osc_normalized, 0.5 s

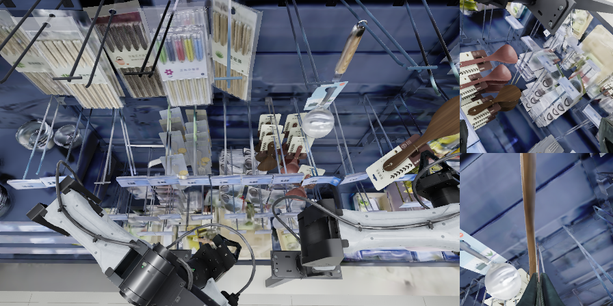R 165 -412 1223, 99 -5 -14, -12 -84 -53, 2. L -20 14 1066, 36 -55 -75, -48 58 -66, 95. Camera -102 -6 1707, 49 1 -87, 1 -100 -1

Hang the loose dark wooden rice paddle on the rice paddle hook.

[0.118, 0.368, 0.012, -0.133, -0.002, 0.233, 1.00, 0.000, 0.000, 0.000, 0.000, 0.000, 0.000, -0.94]
